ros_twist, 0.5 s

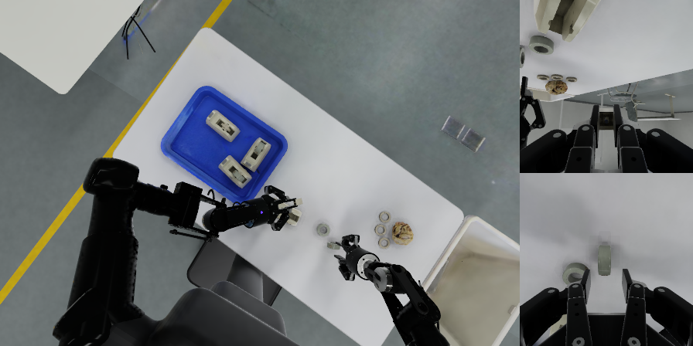R 269 -192 72, -9 19 -98, -90 -44 0, 40. L 310 32 150, 57 -58 -58, 71 71 -1, 17. Camera 306 148 1003, 3 2 -100, 56 -83 0

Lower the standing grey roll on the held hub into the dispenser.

right_twist: {linear: {x: -0.001, y: 0.005, z: -0.026}, angular: {x: 0.00, y: 0.00, z: 0.00}}
right_gripper: {position: 0.039}
left_twist: {linear: {x: 0.000, y: 0.000, z: 0.000}, angular: {x: 0.00, y: 0.00, z: 0.00}}
left_gripper: {position: 0.011}
